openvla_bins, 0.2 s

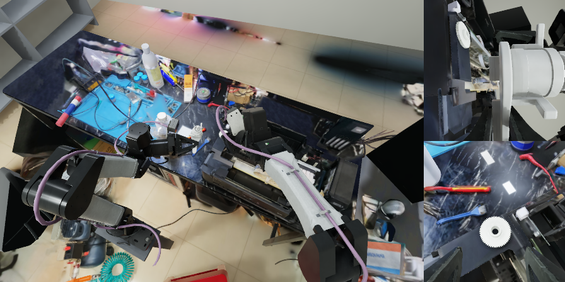R 64 -24 728, -38 -19 90, 84 -49 25, 51. L -61 12 709, 98 -9 16, 12 -33 -94, 11. Camera 783, 0 -49 -87

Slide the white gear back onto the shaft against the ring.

129 127 135 127 129 126 149 128 128 128 128 128 128 0
